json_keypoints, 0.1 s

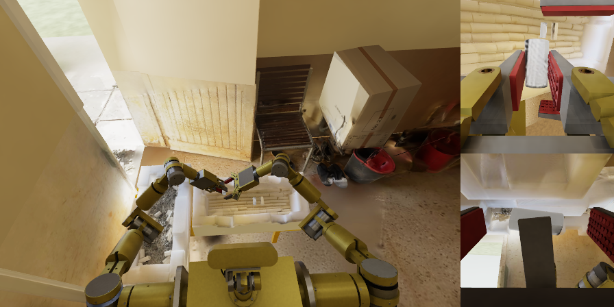R 504 50 278, 0 75 -66, -100 0 0, 83. L 503 59 285, 10 -55 -83, 1 -83 56, 20. Camera -112 16 1328, 63 0 -77, -4 -100 -3
{"right": {"points": [504.0, -40.6, 356.9, 555.1, 50.0, 278.0, 452.3, 49.6, 278.0]}, "left": {"points": [491.0, 125.7, 384.3, 503.6, 42.8, 296.1, 503.2, 75.7, 274.1]}}

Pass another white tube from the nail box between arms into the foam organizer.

{"right": {"points": [504.8, -42.7, 355.3, 555.2, 47.1, 275.8, 454.5, 47.3, 275.9]}, "left": {"points": [491.0, 125.7, 384.3, 503.5, 48.6, 292.3, 503.3, 69.9, 278.0]}}
